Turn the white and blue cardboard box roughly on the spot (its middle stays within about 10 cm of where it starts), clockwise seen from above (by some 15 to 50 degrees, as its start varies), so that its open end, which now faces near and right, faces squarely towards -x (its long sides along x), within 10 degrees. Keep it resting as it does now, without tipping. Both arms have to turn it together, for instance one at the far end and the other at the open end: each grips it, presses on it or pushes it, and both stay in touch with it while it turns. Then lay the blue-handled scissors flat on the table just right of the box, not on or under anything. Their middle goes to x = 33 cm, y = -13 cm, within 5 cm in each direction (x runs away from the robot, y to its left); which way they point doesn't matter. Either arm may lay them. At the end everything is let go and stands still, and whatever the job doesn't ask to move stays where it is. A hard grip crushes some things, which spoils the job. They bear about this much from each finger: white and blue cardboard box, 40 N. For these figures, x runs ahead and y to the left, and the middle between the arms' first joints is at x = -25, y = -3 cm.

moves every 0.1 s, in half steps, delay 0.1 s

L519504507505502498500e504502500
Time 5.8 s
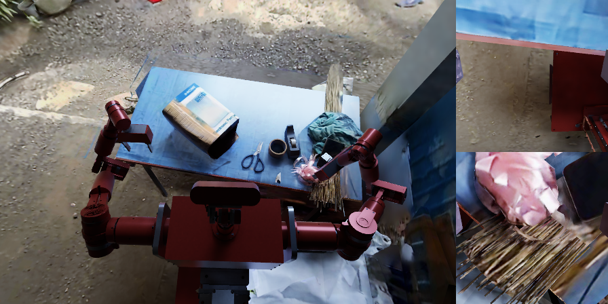C562 R607766362497597524582489556094e646745332 L408766391502600500600498492094e380741360

L568516523515506491500e515512500
L623522537525512482500e528518500
L657520533529518477500e532522500
L651512520525520476500e530520499
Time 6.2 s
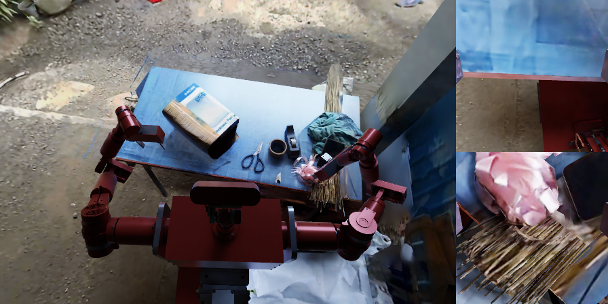C562 R607766362497597524582489556094e646745332 L426769397512599512598490484094e383743361

L604504505516514483500e520516497
L539502499507504492500e510508497
L505502498
hold
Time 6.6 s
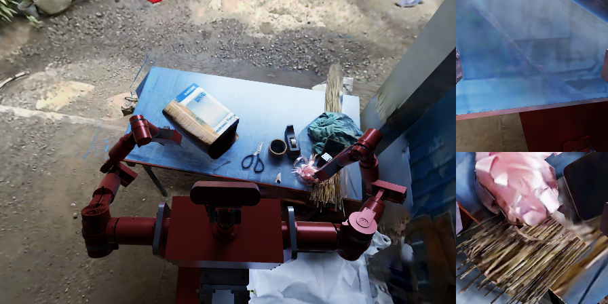C562 R607766362497597524582489556094e646745332 L444770399523595521595482474094e387746361

hold
hold
R490498509501498503500e496500505
R462492534504496512500e483502515
R426482565506492524500e465504527
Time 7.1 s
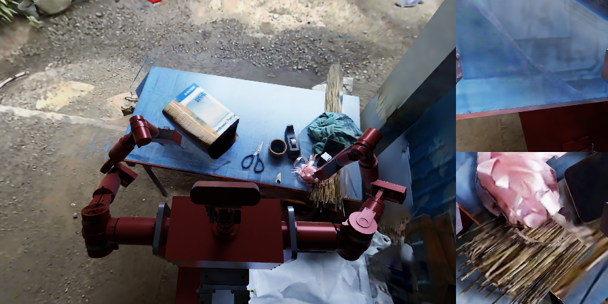C562 R605766364495597524582490557094e644745333 L444770399523595521595482475094e387746360

R395470594511490532500e448504539
R373460617513488538500e434504547
R361454631515488538500e419500551
R354454637515488536500e411498550
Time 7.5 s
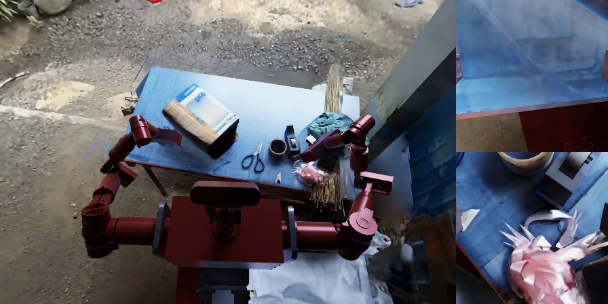C562 R582759385470591530577505563094e633746341 L444770399523595521595482475094e387746360

R353458639517490533500e404496545
R357468634517492526500e400494539
R363482621516492519500e400490533
R374494604514494514500e406490525
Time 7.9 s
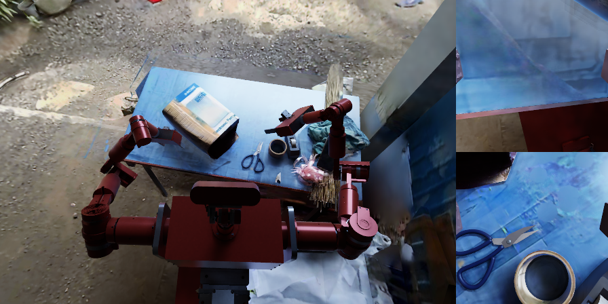C562 R552752414449577538571513570094e614745350 L444770399523595521595482475094e387746360

R390504585512494507500e415490518
R408512562512494503500e429490510
R431512543508496501500e448492505
R461508523e469494503
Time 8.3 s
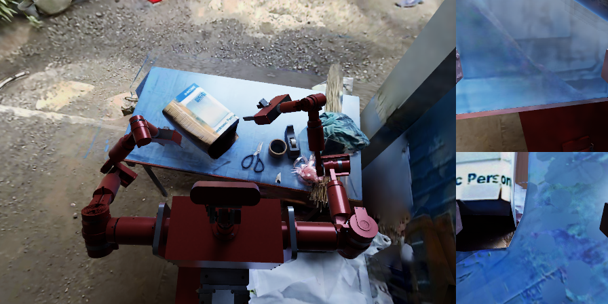C562 R531753431443571542567510573094e598743354 L444770399523595521595482475094e387746360

R484502508e487498501
hold
hold
hold
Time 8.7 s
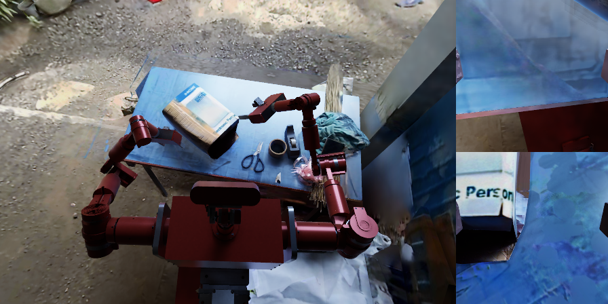C562 R528754433443571542567510574094e594742354 L444770399523595521595482475094e387746360

hold
R496510505500500500460 L506504507500500500473
R493520508500500500460 L510506513500500500473
R491520507500500500474 L508504512500500500487
R491522507500500500460 L508504512500500500460
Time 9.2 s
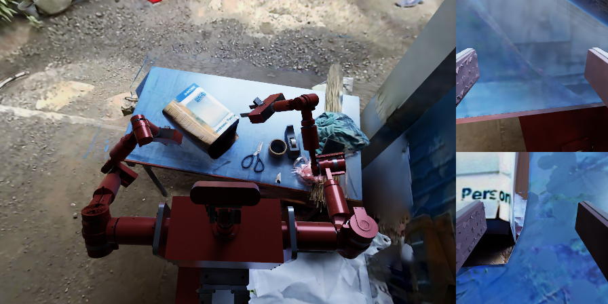C562 R527756434443570542567510574059e593743354 L444771400523595521595482475070e387746360

R490524509500500500460e475512492 L512506513500500500461
R490526509500500500460e471512491 L512506513500500500477
R489518506500500500476 L509504510500502500495
R491518507500500500492 L508504512500502500466
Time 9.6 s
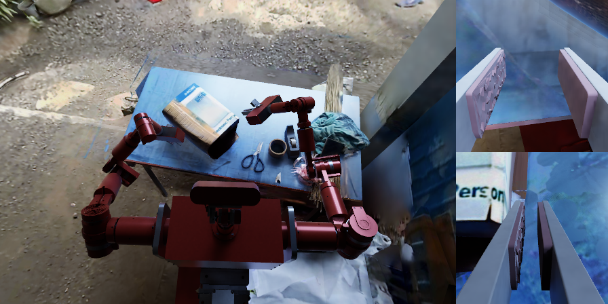C562 R525761436443571542567509574004e590745352 L447772403523595521595482475034e389746361

R490522509 L509504515500500500467
R490526509 L511504515500500500483
R493520508 L508504512
R491520507e481506494 L508502512
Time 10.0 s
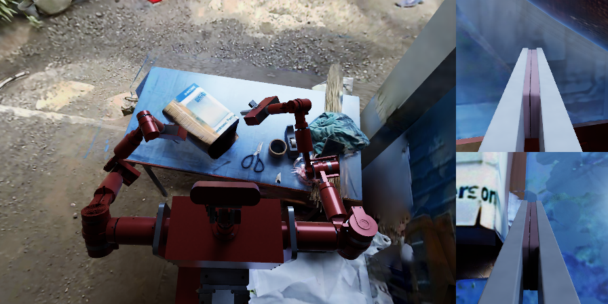C562 R523765438443570543567509574000e588745352 L448773405523595521595482475000e390745362

R489522506e477506493 L510502513
R487522506 L512504513
R490518504 L510504513
R488516502 L508502512
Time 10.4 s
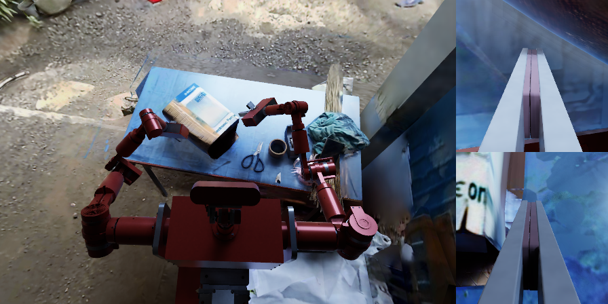C562 R521769439443571543567509574000e585746351 L450774408523595521595482475000e391745362

R489514500 L506500511
R489512500 L507502509
R489512500 L505502509
R490512498 L506502507
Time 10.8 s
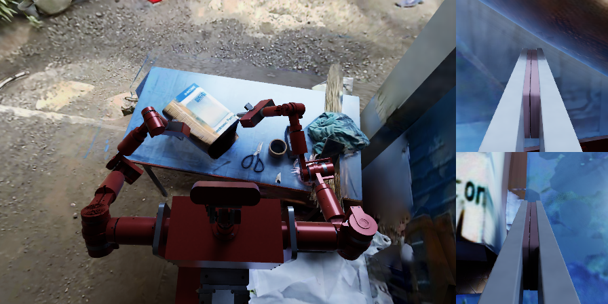C562 R518772439443570543567510574000e584747350 L452774410523595521595482475000e393744363

R492510499 L506500507
R494508500 L504500506
R494506500 L502500505
R493504497 L503500503
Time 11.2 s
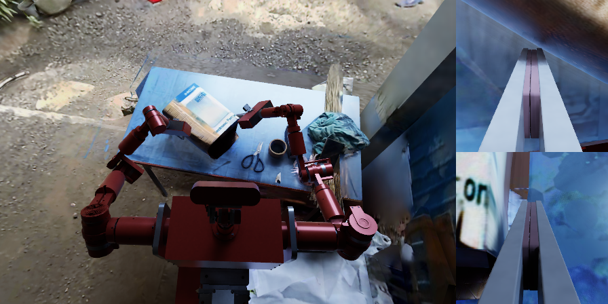C562 R517773439443570543567510574000e583748350 L453775412523595521595482475000e394743364

R493504495 L503500503
R493506495 L504500506
R494504498 L502502505
R494504498 L503502503
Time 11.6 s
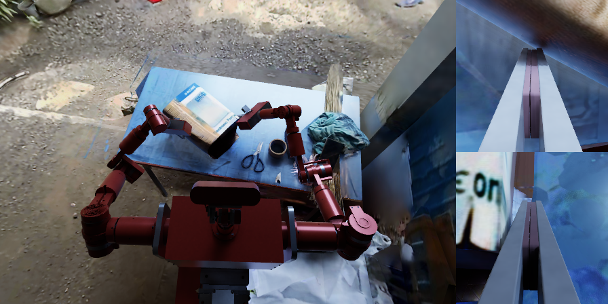C562 R516775439443571542567509574000e582748349 L453775412523595521595482475000e394743364

R494502498 L503500503
R496502499
R496502499 L503500503
R494504498e489502496 L503500503
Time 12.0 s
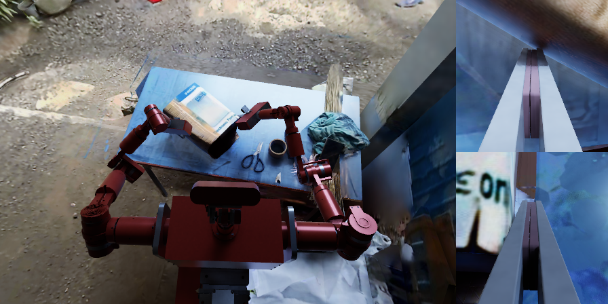C562 R515775439443571543567509574000e582748349 L453775413523595521595482475000e394743364

R496504499 L503500503
R495504496 L503500503
R495502496 L503500503
R493502495 L503500503
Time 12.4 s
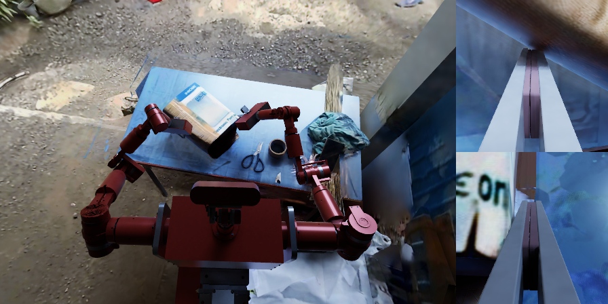C562 R515775439444570543568509573000e581749348 L453775414523595520595482475000e395742364

R495502496 L505500504
R495504496 L505500504
R493504495 L506498502
R495502496 L504498501
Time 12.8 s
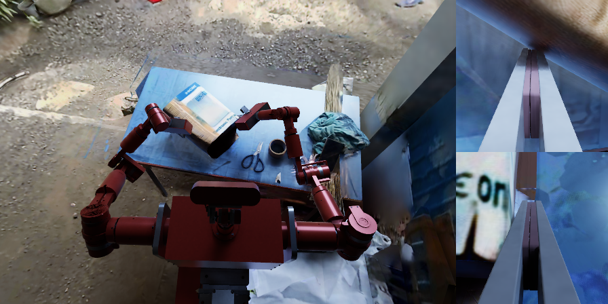C562 R514776439444570544568509573000e580749348 L453775414522595520595483476000e395742364

R495502496
R497500497
hold
R497500497
R497500497 L504500500
hold
R496500499
R497502492 L500498504
R497500486 L497498507
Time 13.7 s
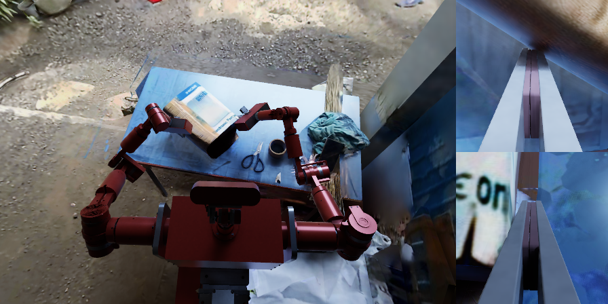C562 R514776439444570544568509573000e580749348 L453775414522595521596483476000e395742364

R498502478 L496498511
R498502473 L494498515
R496502473 L491500516
R496502473 L491500516
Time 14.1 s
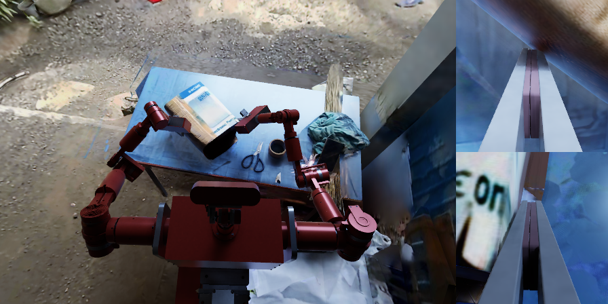C562 R514776434444571543568509573000e580753346 L451776417522595520596483476000e394741365

R496502473 L493498517
R493500474 L493498517
R493500474 L493500517
R493502474 L495498517
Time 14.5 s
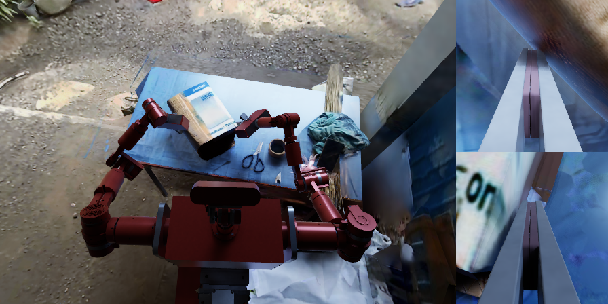C562 R513776429444571543567509573000e580756343 L449776420522595521596483476000e393740365

R491502475 L497498518
R489500474 L496498520
R489500474e509510493 L497498518
R489502474e511510494 L497498518
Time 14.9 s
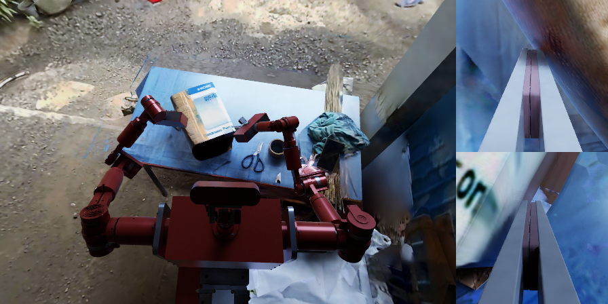C562 R512777424444571543567509573000e580759340 L448776424522595521596483476000e393738366

R488500476 L499500519
R488500476 L501500520
R487500478 L501498518
R485500479 L501498518
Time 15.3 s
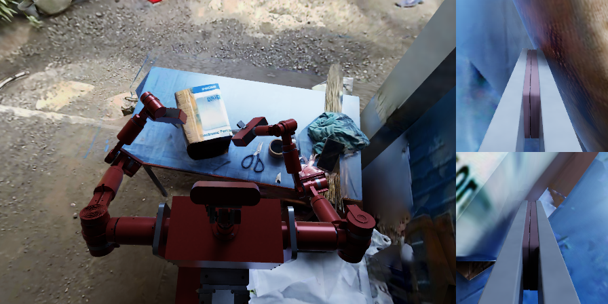C562 R509777418444571543567509574000e580761339 L446776428522595521596483476000e394736367

R483500478 L501500518
R483500478 L503498519
R483500478e507504499 L503498519
R482500480e510502502 L505498519
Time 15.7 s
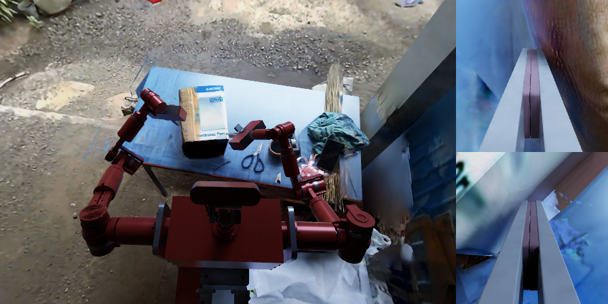C562 R506777414444571542567509573000e579763337 L446776432522595521596483476000e395734368

R486500486 L505498515
R489498489 L504498510
R503498493 L494500504
R519500495 L482500501
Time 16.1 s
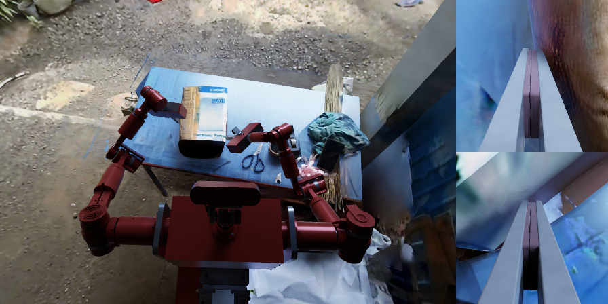C562 R504777411444571542567509574000e580763337 L446776435522595521596483476000e395732369

R535468477500500500519e531500508 L460472488
R547436459500500500519e534490518 L441446476e465494495
R540418449500500500540 L441432470e467488497
R528414442500500500533 L449428466
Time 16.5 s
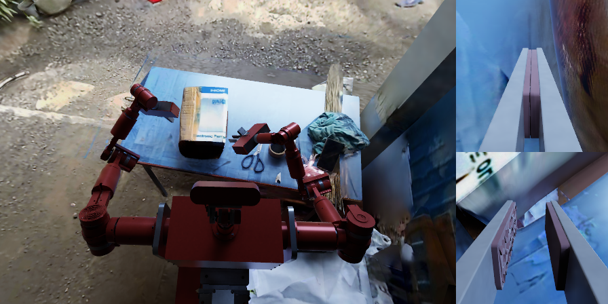C562 R511768404443571542567509574026e584763338 L438768432523595521595482475000e391731368

R512450466503500499518 L471458482
R504486491 L491488496
hold
hold
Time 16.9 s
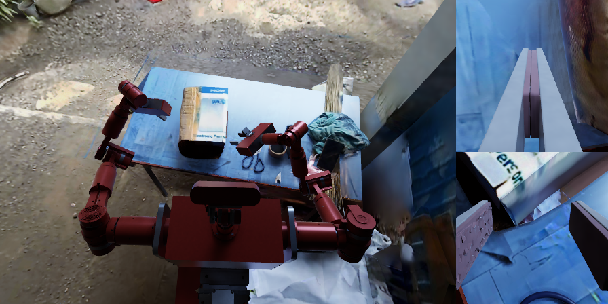C562 R513759399444570543567508574051e585760341 L433760429523595521595482475000e387729368

hold
R500504500497500501500e500498500
R501510498494504500500e499498502
R501518496488510497500e498494506
R504528495484514496500e500492506
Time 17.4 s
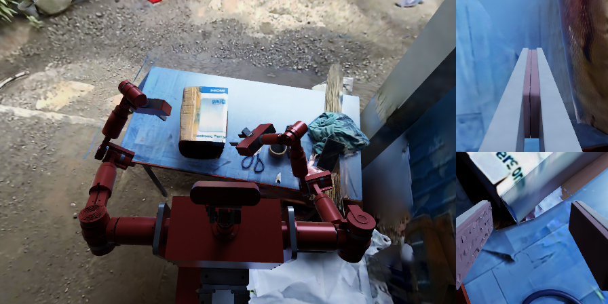C562 R513760399444571542568510573051e585760341 L433760428523595521595482475000e387729368

R506532496483520493500e501492509
R510538496480524492500e500490511
R515542495480528492500e500488511
R521544496478534489500e500488511
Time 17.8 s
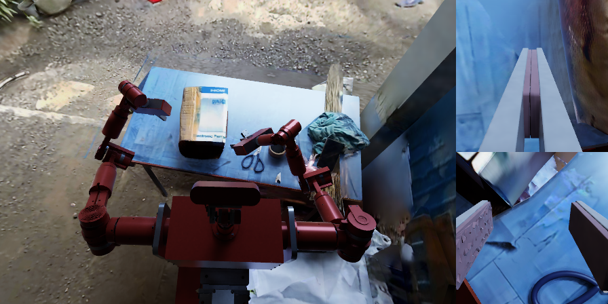C562 R515768397455580539580517558051e585758343 L433760428523595521595482475000e387729368

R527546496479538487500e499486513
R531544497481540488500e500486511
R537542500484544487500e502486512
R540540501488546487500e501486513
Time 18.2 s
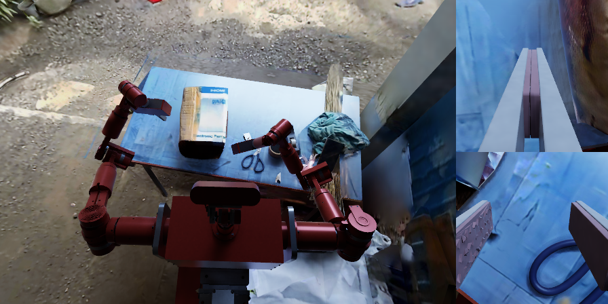C562 R521778397473589537594517529051e585755345 L433760428523595521595482475000e387729368

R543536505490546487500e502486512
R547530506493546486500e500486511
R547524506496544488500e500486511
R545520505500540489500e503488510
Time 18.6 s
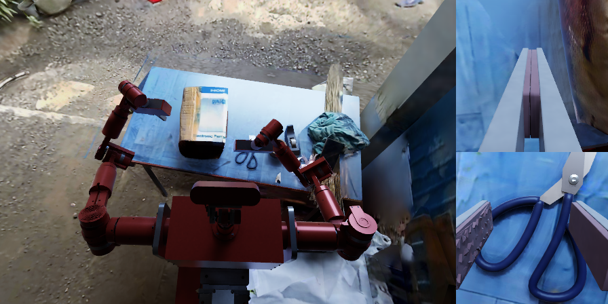C562 R530785397494593536599509493051e585752348 L433760428523595521595482475000e387729368

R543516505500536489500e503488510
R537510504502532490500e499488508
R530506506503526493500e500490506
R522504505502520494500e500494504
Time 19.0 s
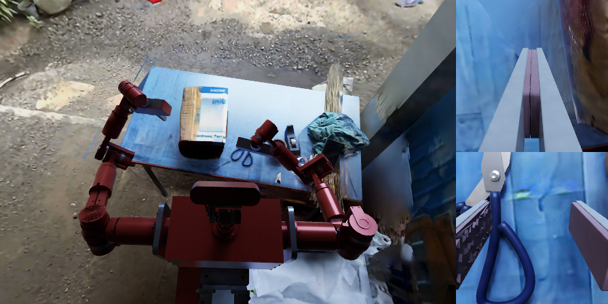C562 R539788398510593536595502468051e585750349 L433760428523595521595482475000e387729368

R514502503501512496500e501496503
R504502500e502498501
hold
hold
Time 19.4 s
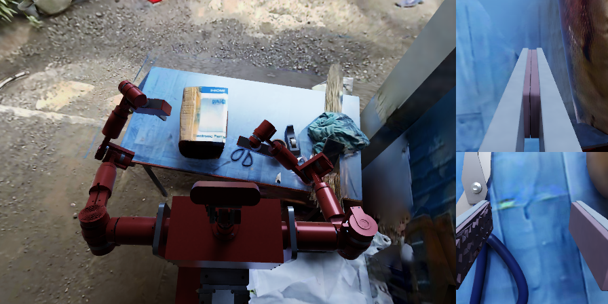C562 R541789399515592536592500461051e584749350 L433760428523595521595482475000e387729368

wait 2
R495498507e494498500
R480494524499502504500e474490500
R464492537495504507500e454480501
R457494537491504505500e444474501
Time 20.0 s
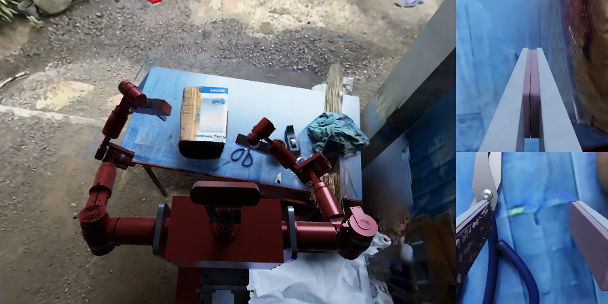C562 R539788402514593534591501459051e581747350 L433760428523595521595482475000e387729368

R462500526491502501500e444474499
R473502513e462484498
R487502506e486494498
hold
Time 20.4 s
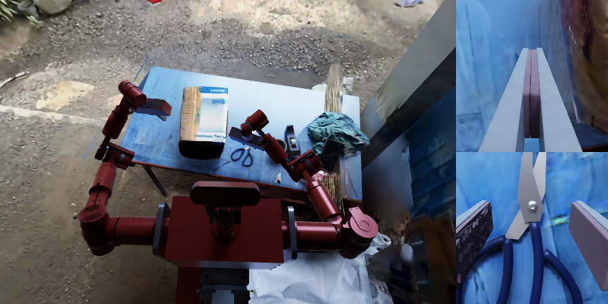C562 R532788407514595530591500458051e572743350 L433760428523595521595482475000e387729368

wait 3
R502502501
R500504500
R500504500
R502504501
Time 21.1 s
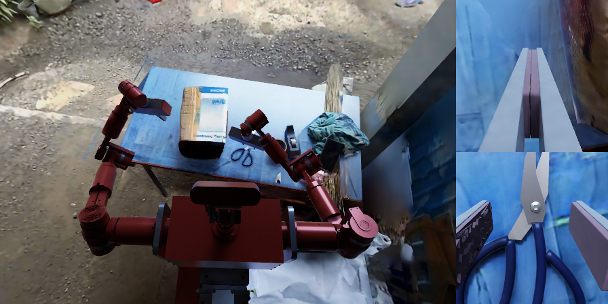C562 R532788407514595530591500458051e572743350 L433760428523595521595482475000e387729368

R502504501499498502500
R500506500e489512489
R499506502e486512488
R498506499
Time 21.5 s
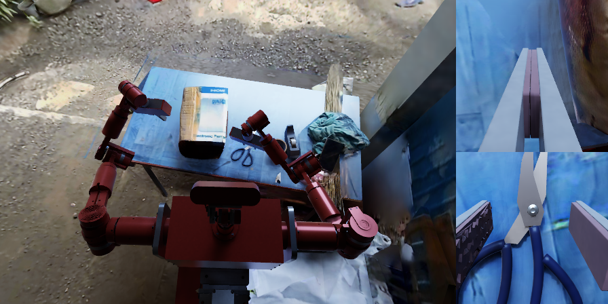C562 R533790407513595529591500459051e572745349 L433760428523595521595482475000e387729368

R500504500
R502506501
R502504501
R500504500
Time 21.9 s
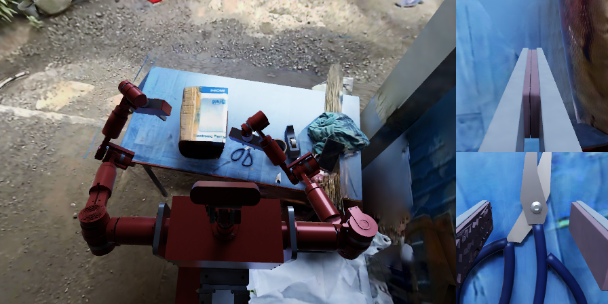C562 R532790407512595530591501459051e571746348 L433760428523595521595482475000e387729368

R500504500
R500504500e490508492
R500506500e489508489
R500506500
